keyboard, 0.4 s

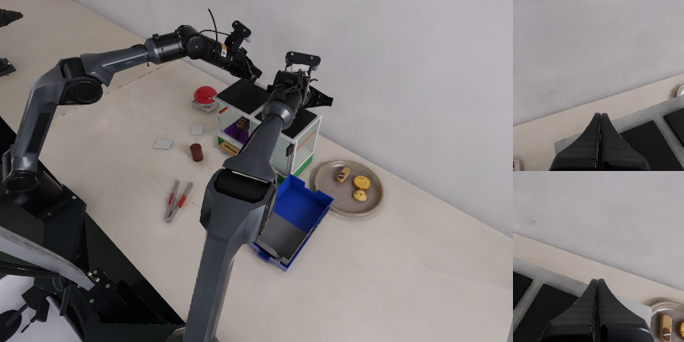R 125 474 633, 26 65 71, 94 0 -34, 0. L 1 462 737, 70 61 38, 47 0 -88, 0. Camera 698, 0 78 63, 100 0 0

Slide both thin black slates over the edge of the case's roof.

R> d1 f19 L> f19 w1
